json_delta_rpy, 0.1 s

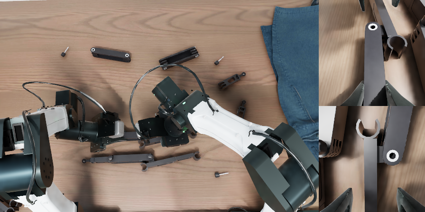R 248 24 42, -6 35 -93, 98 20 1, 43. L 255 142 25, 1 -81 -59, -100 -2 0, 19. Camera 30 19 907, 34 1 -94, -2 -100 -2

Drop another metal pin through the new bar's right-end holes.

{"right": {"position": {"x": 1.1, "y": -3.0, "z": 9.2}, "rotation": {"roll": -0.5, "pitch": 0.3, "yaw": -1.1}}, "left": {"grip": 0.12}}
